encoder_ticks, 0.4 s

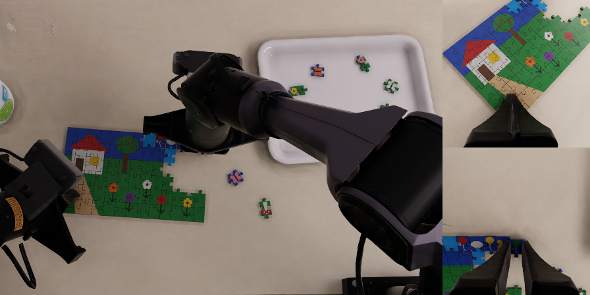R joints 49 120 -66 3 44 47, 235 -44 15, 0 -1 -100, -3 -100 1, 13. L joints -50 84 -7 0 -14 0, 150 136 15, 34 -41 -85, -74 -67 3, 0. Camera -6 4 836, 28 -9 -96, 2 -100 9
2604,3408,1300,2083,2551,2577,13,1477,3005,1964,2052,1893,2044,0

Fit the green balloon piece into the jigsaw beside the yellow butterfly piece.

2601,3403,1303,2085,2547,2572,6,1475,3007,1967,2047,1909,2047,0
